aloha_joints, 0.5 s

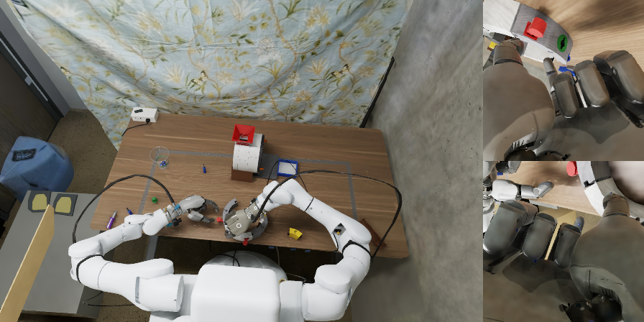R joints -9 -40 -64 -110 -116 61 -43, 340 59 80, 35 36 -86, 64 -77 -6, 40, tips -39 -148 235, -35 -198 235, -9 -152 134, 12 -153 130, 32 -157 124. L joints 24 76 80 -94 2 -40 23, 394 144 73, -18 -69 -70, 96 -29 4, 34, tips -55 147 228, -55 193 229, -23 155 127, -2 156 126, 18 164 119. Camera -106 5 1329, 54 2 -84, 6 -100 1
[0.415, 1.326, 1.389, -1.643, 0.032, -0.704, 0.400, 0.35, -0.055, 0.147, 0.228, -0.055, 0.193, 0.229, -0.023, 0.155, 0.127, -0.002, 0.156, 0.126, 0.018, 0.164, 0.119, -0.155, -0.698, -1.115, -1.923, -2.025, 1.072, -0.749, 0.42, -0.039, -0.148, 0.235, -0.035, -0.198, 0.235, -0.009, -0.152, 0.134, 0.012, -0.153, 0.130, 0.032, -0.157, 0.124]

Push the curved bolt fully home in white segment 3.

[0.458, 1.250, 1.389, -1.544, 0.122, -0.755, 0.539, 0.35, -0.055, 0.147, 0.228, -0.055, 0.193, 0.229, -0.023, 0.155, 0.128, -0.002, 0.156, 0.126, 0.018, 0.164, 0.119, -0.154, -0.674, -1.147, -1.873, -2.070, 1.040, -0.774, 0.45, -0.039, -0.149, 0.235, -0.035, -0.198, 0.235, -0.009, -0.152, 0.134, 0.012, -0.153, 0.130, 0.032, -0.157, 0.124]
